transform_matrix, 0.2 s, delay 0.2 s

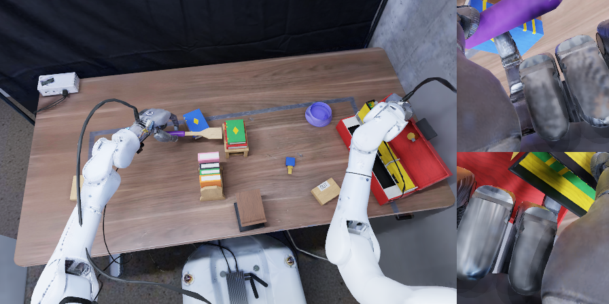R 592 -522 145, 14 1 -99, -16 99 -1, 28, tips -52 -146 239, -49 -184 239, -25 -147 137, -3 -149 134, 15 -155 126. L 662 162 108, -2 -22 -98, 100 -3 -1, 14, tips -67 155 224, -70 181 226, -35 153 129, -16 156 127, 5 164 120. Camera 117 77 1038, 43 -8 -90, -18 -98 0
right matrix: -0.976 -0.162 0.144 0.592 -0.162 0.987 0.010 -0.522 -0.144 -0.014 -0.989 0.145; gripper: 0.028; thumb: -0.052 -0.146 0.239; index: -0.049 -0.184 0.239; middle: -0.025 -0.147 0.137; ring: -0.003 -0.149 0.134; little: 0.015 -0.155 0.126
left matrix: 0.029 0.999 -0.019 0.662 0.976 -0.032 -0.215 0.162 -0.216 -0.013 -0.976 0.108; gripper: 0.014; thumb: -0.067 0.155 0.224; index: -0.070 0.181 0.226; middle: -0.035 0.153 0.129; ring: -0.016 0.156 0.127; little: 0.005 0.164 0.120

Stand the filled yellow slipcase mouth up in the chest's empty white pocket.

right matrix: -0.977 -0.165 0.138 0.591 -0.166 0.986 0.008 -0.522 -0.137 -0.015 -0.990 0.129; gripper: 0.000; thumb: -0.052 -0.145 0.239; index: -0.049 -0.185 0.239
left matrix: 0.028 0.999 -0.020 0.662 0.976 -0.032 -0.215 0.162 -0.216 -0.013 -0.976 0.108; gripper: 0.000; index: -0.069 0.180 0.226
